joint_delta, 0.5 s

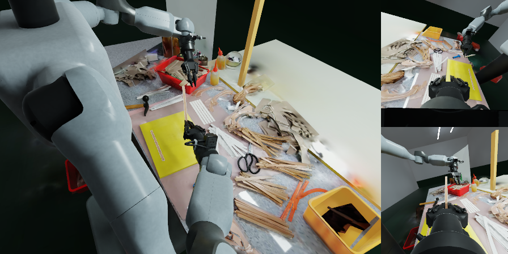R joints -48 26 -28 106 52 11 -33, 328 -10 178, 19 95 -23, 95 -24 -21, 11. L joints -14 -41 63 -65 -45 6 77, 481 174 199, -22 -71 -66, -96 5 27, 20. Camera 36 -522 791, 35 57 -74, 85 -52 0

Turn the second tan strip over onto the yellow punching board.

R520488472573391360570489 L477482547500613502453499
